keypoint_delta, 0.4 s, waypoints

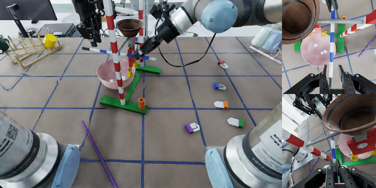R -17 334 516, -77 62 -13, 26 50 82, 12. L -183 298 565, 6 100 -2, -28 -1 -96, 32. Camera 579, -1 73 68, 100 2 0

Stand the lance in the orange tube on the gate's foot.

R613500464503506511496494491 L480543446541496494481502502
